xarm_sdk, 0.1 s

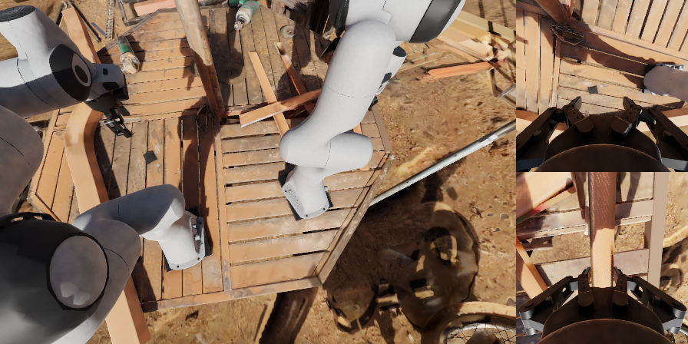R 240 -667 47, 0 -2 -100, -37 -93 2, 44. L 324 269 307, -3 0 -100, -100 0 3, 85. Camera -181 1 864, 33 -12 -94, -35 -94 0
right.set_servo_cartesian([239.6, -666.6, 47.3, 179.1, -0.6, -21.7])
right.set_gripper_position(441)
left.set_servo_cartesian([323.7, 269.2, 306.6, 178.3, 0.2, -89.7])
left.set_gripper_position(850)

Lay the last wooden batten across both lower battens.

right.set_servo_cartesian([238.8, -661.1, 58.4, 179.7, -0.2, -22.4])
right.set_gripper_position(42)
